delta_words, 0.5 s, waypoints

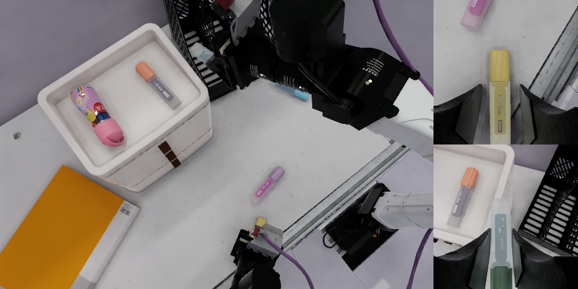R -8 427 277, -76 38 52, 58 4 82, 24. L 96 733 -37, 33 58 75, 93 -5 -37, 46. Camera 753, -1 96 27, 100 1 0

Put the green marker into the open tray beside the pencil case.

R left 126 down 11 near 25 tipnear 4 cw 11 tipright 1 close 24 L right 0 close 1
